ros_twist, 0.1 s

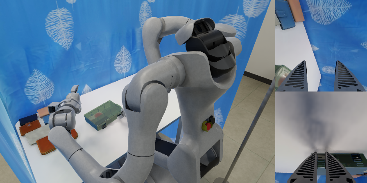R 372 62 23, 64 8 -76, -13 99 0, 26. L 524 236 177, 81 -50 -31, 26 -16 95, 94. Camera -309 504 756, 63 -53 -56, -64 -77 0

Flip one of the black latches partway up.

right_twist: {linear: {x: -0.015, y: 0.001, z: 0.015}, angular: {x: -0.10, y: 0.63, z: -0.01}}
right_gripper: {position: 0.021}
left_twist: {linear: {x: 0.000, y: 0.000, z: 0.000}, angular: {x: 0.00, y: 0.00, z: 0.00}}
left_gripper: {position: 0.095}
